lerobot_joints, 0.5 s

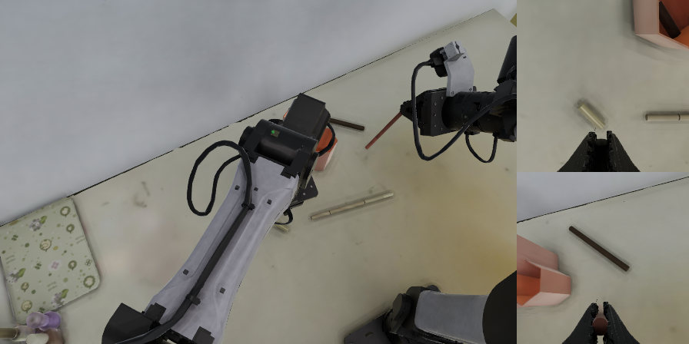R joints -46 83 65 -46 -36 -26, 304 -400 168, 68 15 -72, -10 -95 -29, 6. L joints -53 127 115 -69 -1 -44, 285 -141 94, 11 -11 -99, -17 -98 9, 9. Camera 104 -2 700, 37 -19 -91, -46 -89 0
{"right_j1.pos": -46.2, "right_j2.pos": 83.1, "right_j3.pos": 65.3, "right_j4.pos": -45.8, "right_j5.pos": -36.3, "right_j6.pos": -25.6, "right_grip.pos": 7, "left_j1.pos": -53.4, "left_j2.pos": 126.8, "left_j3.pos": 115.0, "left_j4.pos": -69.1, "left_j5.pos": -1.4, "left_j6.pos": -44.2, "left_grip.pos": 10}

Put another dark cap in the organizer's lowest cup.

{"right_j1.pos": -46.2, "right_j2.pos": 83.1, "right_j3.pos": 65.3, "right_j4.pos": -45.8, "right_j5.pos": -36.3, "right_j6.pos": -25.6, "right_grip.pos": 0, "left_j1.pos": -55.6, "left_j2.pos": 128.4, "left_j3.pos": 114.7, "left_j4.pos": -50.8, "left_j5.pos": -12.3, "left_j6.pos": -28.3, "left_grip.pos": 0}
